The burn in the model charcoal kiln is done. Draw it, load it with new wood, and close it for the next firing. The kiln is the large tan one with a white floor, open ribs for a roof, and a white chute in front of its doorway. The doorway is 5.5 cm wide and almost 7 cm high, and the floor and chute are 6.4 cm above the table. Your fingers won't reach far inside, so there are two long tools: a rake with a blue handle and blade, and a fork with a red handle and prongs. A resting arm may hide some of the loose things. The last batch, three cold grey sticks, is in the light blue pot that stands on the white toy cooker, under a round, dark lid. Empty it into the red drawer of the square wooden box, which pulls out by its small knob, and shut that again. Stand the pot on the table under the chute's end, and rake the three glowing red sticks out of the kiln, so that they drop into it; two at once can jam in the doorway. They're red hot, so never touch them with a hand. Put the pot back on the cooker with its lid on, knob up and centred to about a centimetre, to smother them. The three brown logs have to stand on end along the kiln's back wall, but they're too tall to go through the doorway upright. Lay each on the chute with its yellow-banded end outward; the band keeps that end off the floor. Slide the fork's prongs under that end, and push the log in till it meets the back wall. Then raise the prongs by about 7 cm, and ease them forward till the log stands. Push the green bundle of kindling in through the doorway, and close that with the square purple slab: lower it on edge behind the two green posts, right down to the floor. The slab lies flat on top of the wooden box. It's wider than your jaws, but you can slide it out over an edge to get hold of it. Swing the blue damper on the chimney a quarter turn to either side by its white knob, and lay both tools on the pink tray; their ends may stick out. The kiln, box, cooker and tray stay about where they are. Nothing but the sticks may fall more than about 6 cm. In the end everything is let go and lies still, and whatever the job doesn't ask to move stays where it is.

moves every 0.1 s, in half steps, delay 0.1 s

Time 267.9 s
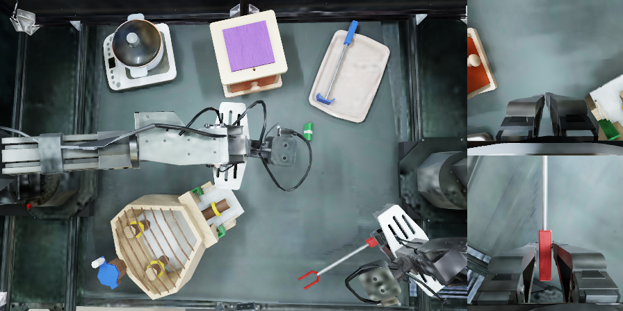C585 R571648219487599492550500414015 L497646271509599512507488599000

L511480571504530507500
L510476584507536511500
L509472595507536511500
L506476566506522507500
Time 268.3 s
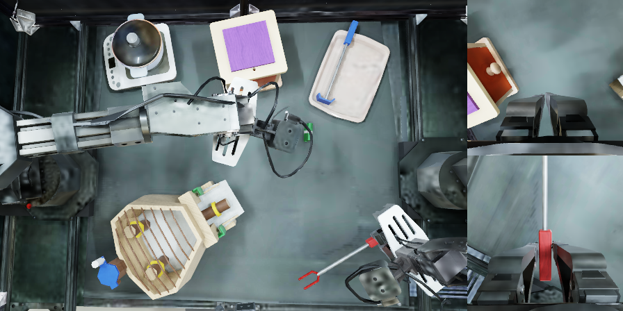C585 R571648219487599492551500414015 L498645282505599513529486595000

L508474564505522505500
L509474568506530509500
L508476556503522505500
L504476567503522505500
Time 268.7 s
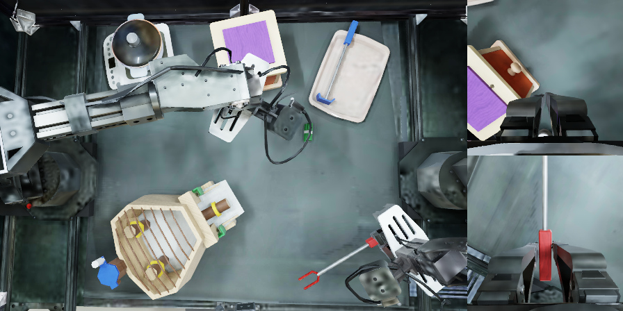C585 R571648219487599492551500414015 L499642292501599516546486588000

L508472574506530507500
L506474558505522505500
L503474563506522507500
L506474573506530509500
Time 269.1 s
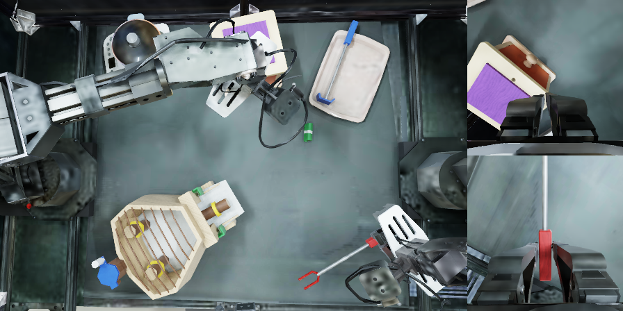C585 R571648219487599492551500414015 L500640303498598518561487578000

L506476558505522505500
L502478567505522505500
L504478575506530507500
L506482589507536511500
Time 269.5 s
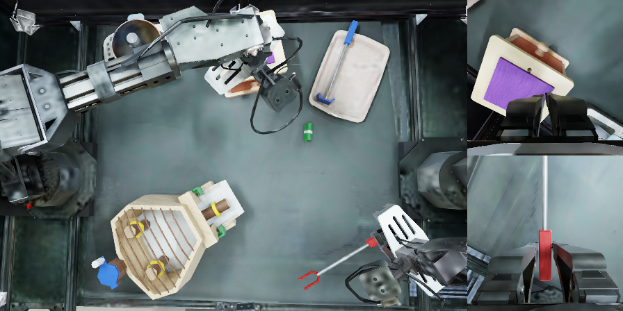C585 R571648219487599492551500414015 L501639312495598522575489566000

L503484596507536511500
L503488596509536510500
L503492588508534508500
L501490564505522505500
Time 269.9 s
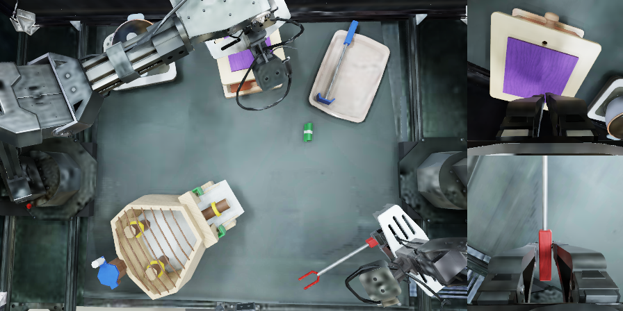C585 R571648219487599492551500414015 L502639327493596526589494545000

L501488553505518503500
L501488547505518503500
L503488545505516503500
L498486542505512503500
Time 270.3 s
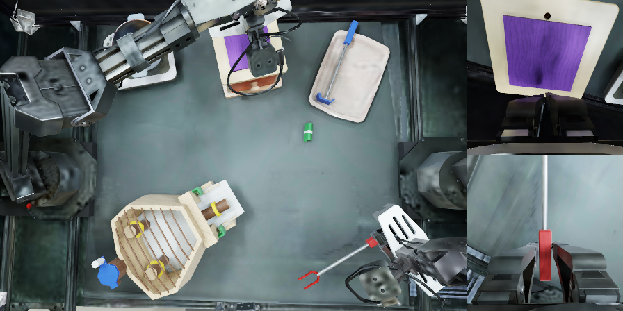C585 R571648219487599492551500414015 L503640335492595530595498531000

L496484536504510501500
L498484525504506499500
L499488521
L500490518501504498500
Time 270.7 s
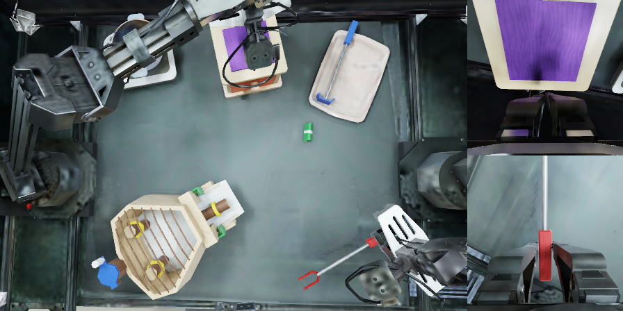C585 R571648219487599492551500414015 L503641340491595531597500526000

L498494519
L497494521503504497500
L498494519
L497492513
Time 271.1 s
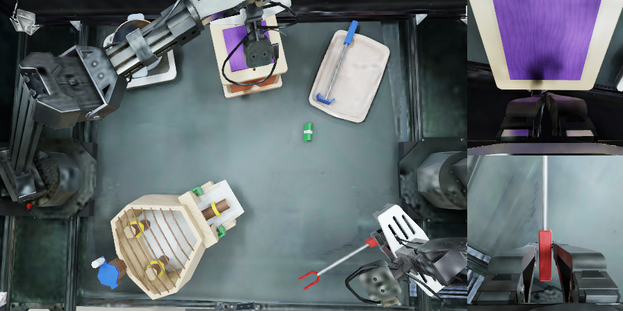C585 R571648219487599492551500414015 L503643341492594532597500523000

L494490510
L494488508
L494490508
L492488508
L494486508
L492488508
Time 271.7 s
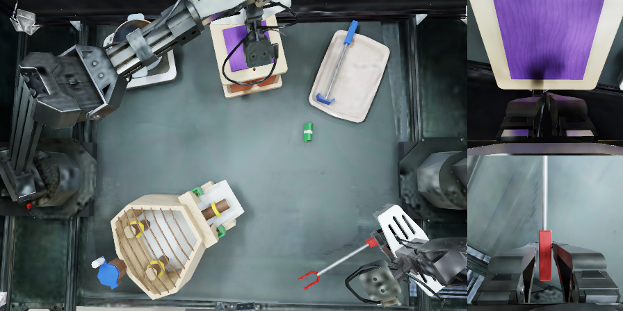C585 R571648219487599492551500414015 L503643342493594533597500522000

L494486508
L494486510
L494486510
L494484510
L494482510
L494482510
L494482510
L494482510
L496484507
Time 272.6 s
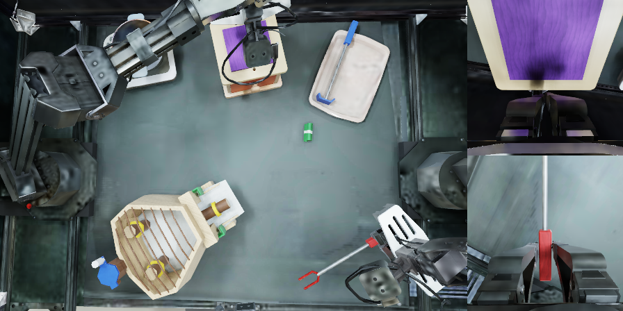C585 R571648219487599492551500414015 L503644342492594532597501522000

L499484504
L500484502
L502484500
L502484500
L504484499503502495500
L506484499502502493500
